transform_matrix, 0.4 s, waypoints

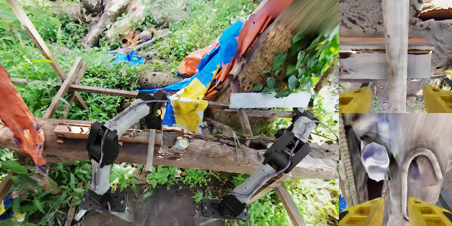R 310 -576 71, -3 -1 -100, -100 -9 3, 25. L 332 86 128, 4 0 -100, 3 -100 0, 53. Camera -135 -11 971, 56 1 -83, 6 -100 2
right matrix: 0.088 -0.996 -0.031 0.310 -0.996 -0.088 -0.006 -0.576 0.003 0.032 -0.999 0.071; gripper: 0.025
left matrix: 0.999 0.027 0.041 0.332 0.027 -1.000 0.004 0.086 0.041 -0.003 -0.999 0.128; gripper: 0.053

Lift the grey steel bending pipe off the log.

right matrix: 0.070 -0.997 -0.038 0.306 -0.997 -0.069 -0.044 -0.585 0.041 0.041 -0.998 0.062; gripper: 0.024
left matrix: 0.998 0.019 0.054 0.337 0.021 -1.000 -0.023 0.081 0.053 0.024 -0.998 0.111; gripper: 0.052
